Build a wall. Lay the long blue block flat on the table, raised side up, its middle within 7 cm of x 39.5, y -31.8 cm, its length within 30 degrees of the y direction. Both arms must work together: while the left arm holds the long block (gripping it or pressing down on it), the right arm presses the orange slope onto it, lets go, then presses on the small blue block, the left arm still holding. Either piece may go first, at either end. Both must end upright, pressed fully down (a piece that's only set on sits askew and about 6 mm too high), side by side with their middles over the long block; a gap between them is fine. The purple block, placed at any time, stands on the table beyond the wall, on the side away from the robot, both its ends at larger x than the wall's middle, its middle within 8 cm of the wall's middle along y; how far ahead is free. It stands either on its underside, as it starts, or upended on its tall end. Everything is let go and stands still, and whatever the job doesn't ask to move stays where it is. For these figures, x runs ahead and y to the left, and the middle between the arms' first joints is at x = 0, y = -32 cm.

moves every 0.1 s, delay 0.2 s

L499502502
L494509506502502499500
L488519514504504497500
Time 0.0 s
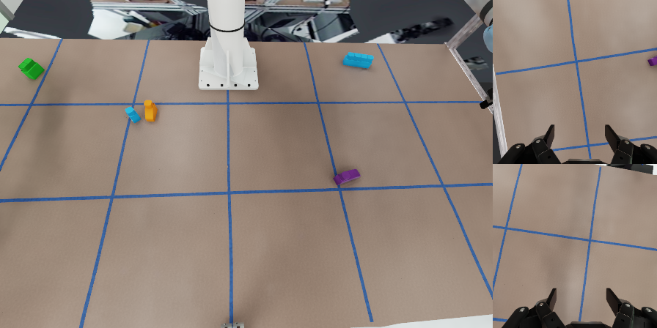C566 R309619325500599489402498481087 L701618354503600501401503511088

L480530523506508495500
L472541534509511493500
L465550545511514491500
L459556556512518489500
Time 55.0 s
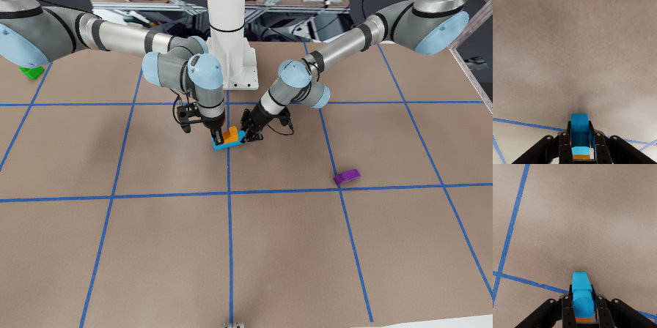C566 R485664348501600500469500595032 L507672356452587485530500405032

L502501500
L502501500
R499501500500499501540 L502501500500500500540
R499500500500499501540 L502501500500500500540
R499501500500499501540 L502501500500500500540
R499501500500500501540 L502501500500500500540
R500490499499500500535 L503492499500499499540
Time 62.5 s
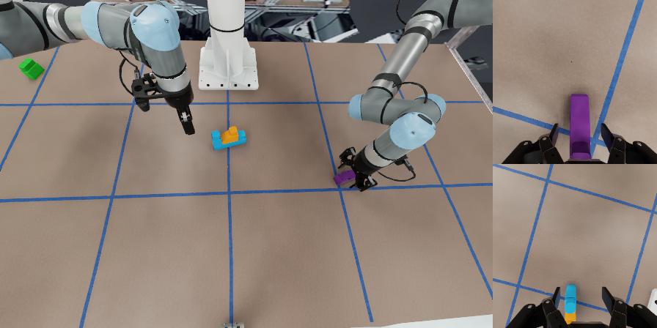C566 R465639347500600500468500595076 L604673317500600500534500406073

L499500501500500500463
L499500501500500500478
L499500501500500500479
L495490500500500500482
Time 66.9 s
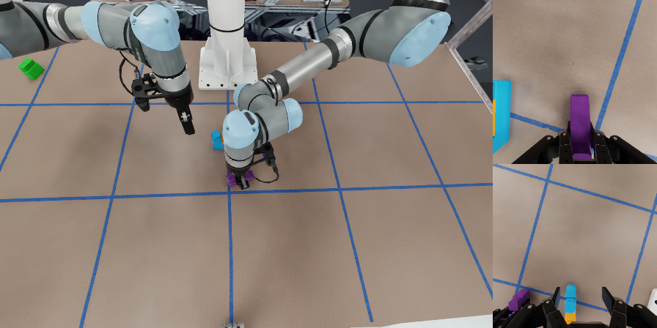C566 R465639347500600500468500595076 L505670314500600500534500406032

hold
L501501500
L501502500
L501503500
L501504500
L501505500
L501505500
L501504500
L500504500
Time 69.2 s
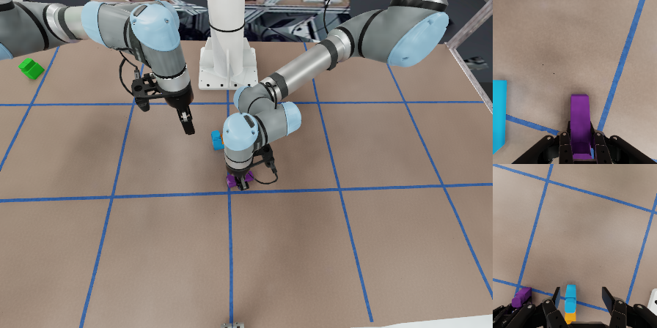C566 R465639347500600500468500595076 L505673314500600500533500406032

L500500500500500500540
L501487500500500500540
L501473500500500500525
L514455500500500500509
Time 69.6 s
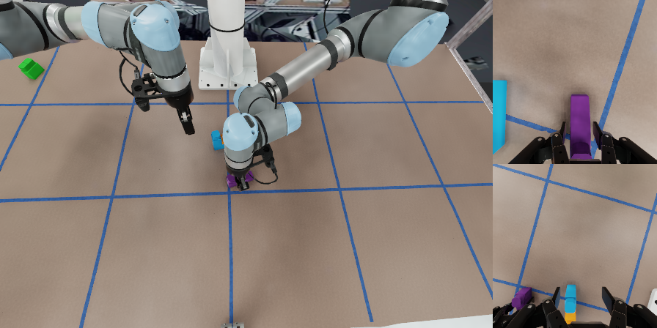C566 R465639347500600500468500595076 L505673314500600500534500406059

L528442500500500500505
L547438500500500500505
L561438502
L571441502
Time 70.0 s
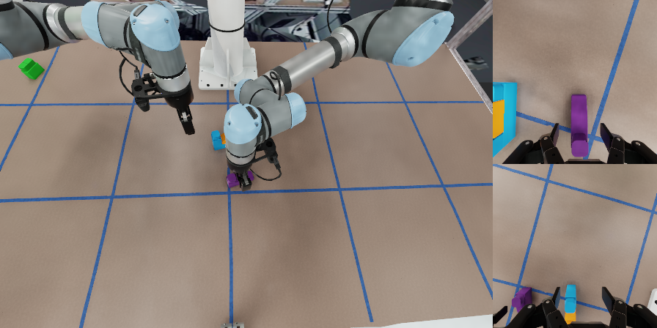C566 R465639347500600500468500595076 L507664314500600500533500406075

L558456502
L560457502
L554462502
L553464502
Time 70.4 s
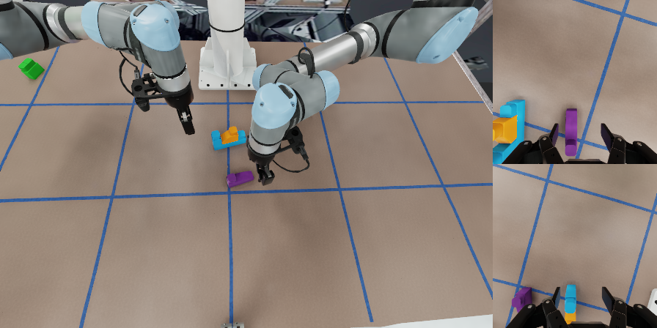C566 R465639347500600500468500595076 L522651315500600500533500406076

L540473501
L527481501
L516489500
L509494500
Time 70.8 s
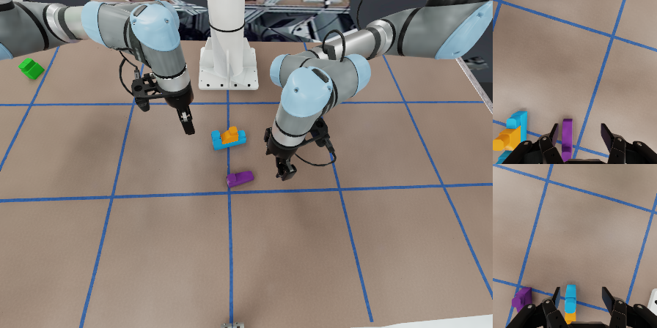C566 R465639347500600500468500595076 L533643315500600500533500406076

L505496499
L504498499
L502498499
hold
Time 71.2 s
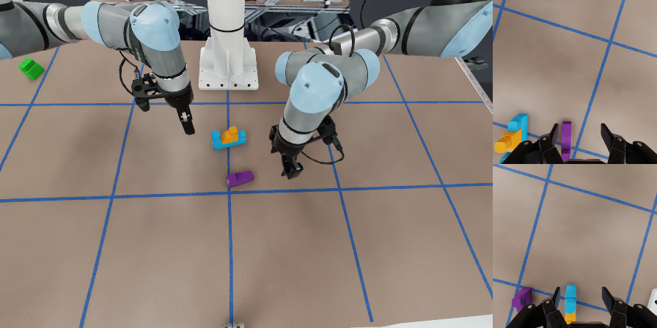C566 R465639347500600500468500595076 L536641315500600500533500406076

hold
hold
hold
hold
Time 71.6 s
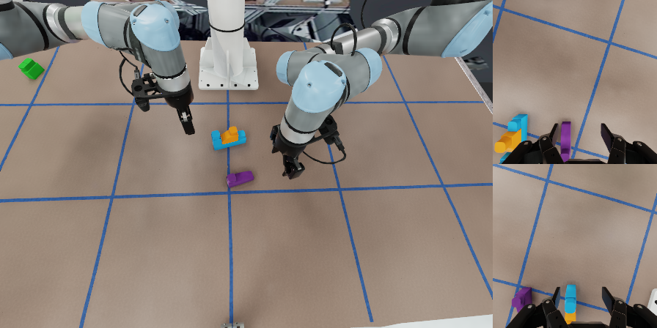C566 R465639347500600500468500595076 L536640315500600500533500406076

hold
hold
hold
hold
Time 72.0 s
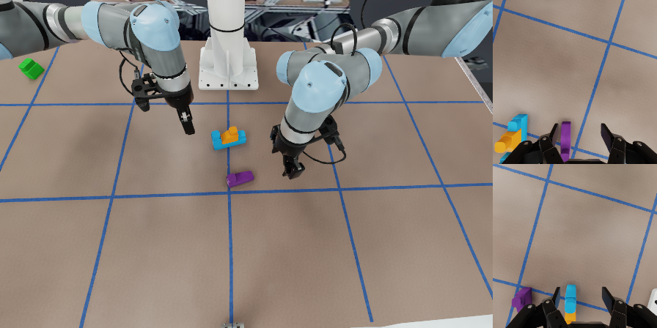C566 R465639347500600500468500595076 L536640315500600500533500406076

hold
hold
hold
hold
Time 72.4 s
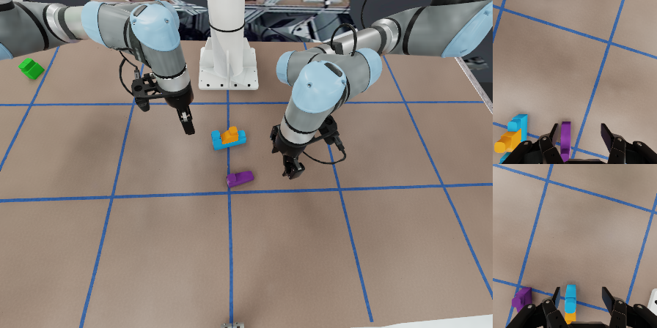C566 R465639347500600500468500595076 L536641315500600500533500406076

hold
hold
hold
hold
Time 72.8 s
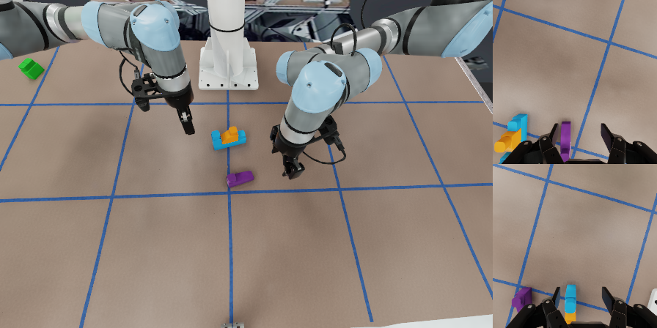C566 R465639347500600500468500595076 L536640315500600500533500406076

done
